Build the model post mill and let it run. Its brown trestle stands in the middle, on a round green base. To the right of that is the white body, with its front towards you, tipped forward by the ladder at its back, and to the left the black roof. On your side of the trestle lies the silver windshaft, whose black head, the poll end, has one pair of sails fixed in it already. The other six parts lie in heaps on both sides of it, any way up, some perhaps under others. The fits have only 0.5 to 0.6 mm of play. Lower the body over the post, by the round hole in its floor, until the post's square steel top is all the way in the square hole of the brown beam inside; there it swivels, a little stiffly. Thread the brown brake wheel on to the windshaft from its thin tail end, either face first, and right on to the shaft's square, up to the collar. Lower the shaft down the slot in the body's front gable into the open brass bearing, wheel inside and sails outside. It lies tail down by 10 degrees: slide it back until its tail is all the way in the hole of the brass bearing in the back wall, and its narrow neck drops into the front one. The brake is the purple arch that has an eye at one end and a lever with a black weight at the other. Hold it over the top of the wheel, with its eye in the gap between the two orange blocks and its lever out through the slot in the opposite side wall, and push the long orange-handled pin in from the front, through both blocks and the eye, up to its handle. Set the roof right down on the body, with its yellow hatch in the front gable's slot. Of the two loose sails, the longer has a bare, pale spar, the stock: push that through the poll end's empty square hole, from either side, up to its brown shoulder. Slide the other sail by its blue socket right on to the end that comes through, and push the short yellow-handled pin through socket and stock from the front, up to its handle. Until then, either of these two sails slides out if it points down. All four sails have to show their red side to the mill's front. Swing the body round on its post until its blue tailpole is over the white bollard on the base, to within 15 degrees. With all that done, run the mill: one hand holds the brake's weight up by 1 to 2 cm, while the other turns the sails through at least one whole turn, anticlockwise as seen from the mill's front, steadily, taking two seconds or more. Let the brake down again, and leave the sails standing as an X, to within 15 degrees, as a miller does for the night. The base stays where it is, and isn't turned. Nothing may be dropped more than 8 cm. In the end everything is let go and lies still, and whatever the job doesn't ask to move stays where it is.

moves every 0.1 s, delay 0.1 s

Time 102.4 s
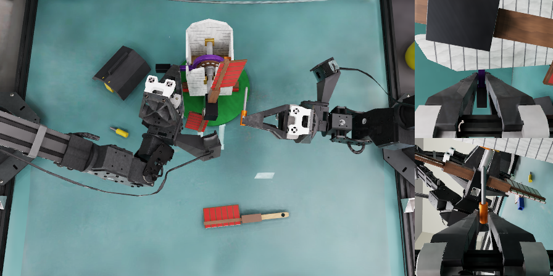C578 R510658293400496507497599516009 L481660319525518595499598481008

R491489498485495511492
R495493501490497508492
R496493502492498507492
R496494503492498506492
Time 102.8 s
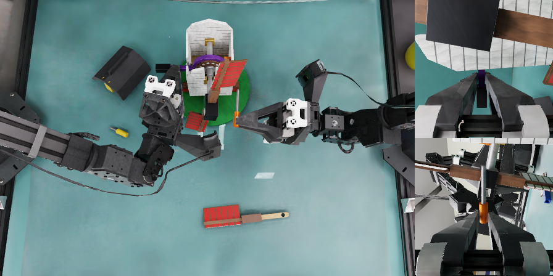C578 R506655292401485505485599499009 L481660319525518595499598481008

R496494503492497505492
R497494503493498505492
R497495503494498505492
R497495503494498505492
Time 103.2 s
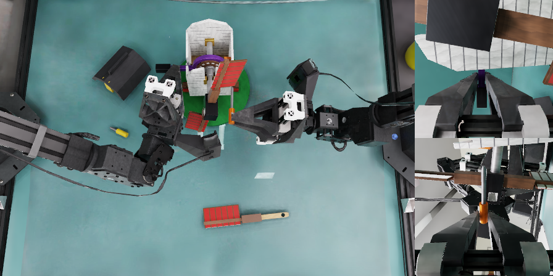C578 R504652293402478504478597489009 L481660319525518595499598481008

R497495504494498504492
R499496503496498503492
R501499501
R502500501
